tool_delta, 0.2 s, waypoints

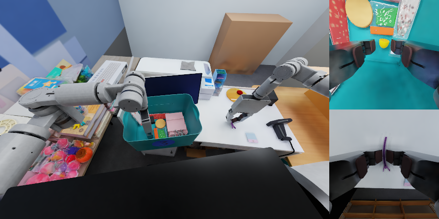R 512 729 404, 0 100 0, 99 1 -12, 18. L -101 690 295, 0 100 -1, 24 -1 -97, 59. Base. Head -9 54. Camera 751, 0 81 58, 100 0 0

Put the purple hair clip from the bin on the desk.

R500501509500500500507 L499499500500500500499 B500500500 E500500
